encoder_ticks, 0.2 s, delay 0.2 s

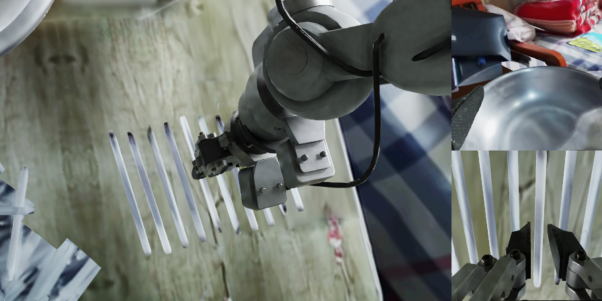R joints 33 67 -118 95 -27 18 -31, 378 -165 14, 0 0 -100, -21 98 0, 19. L joints 77 -76 -29 -115 -12 21 3, 541 209 246, 96 -14 -26, -15 -99 -2, 100. Camera 133 199 849, 28 -41 -87, -13 -91 39
2420,2805,705,3132,1742,2249,1690,19,2925,1184,1716,737,1916,2285,2087,100

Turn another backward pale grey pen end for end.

2418,2806,705,3130,1742,2249,1691,0,2925,1184,1716,737,1916,2285,2087,100
